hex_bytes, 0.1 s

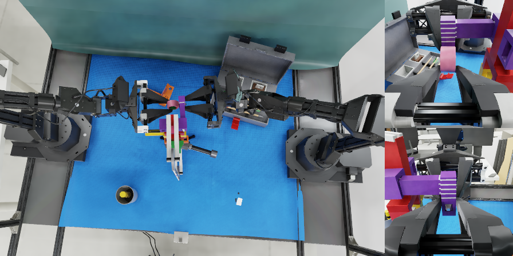R -12 748 267, -100 0 -7, -7 4 100, 17. L -61 764 264, 99 13 6, 6 -3 -100, 19. Camera 1047, 1 97 25, 100 -1 0

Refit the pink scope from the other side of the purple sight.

800800800800800800FFF7FE8097E6800800800FFF
